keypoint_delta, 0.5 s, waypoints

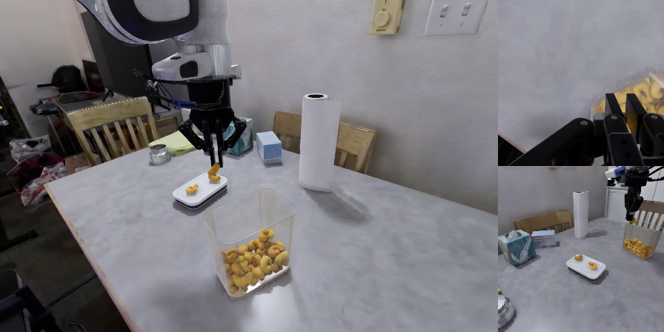R -78 229 453, -1 100 -1, 100 1 2, 12. Camera 440, -3 48 88, 100 5 0

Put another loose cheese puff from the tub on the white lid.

R470544586506500503497499502
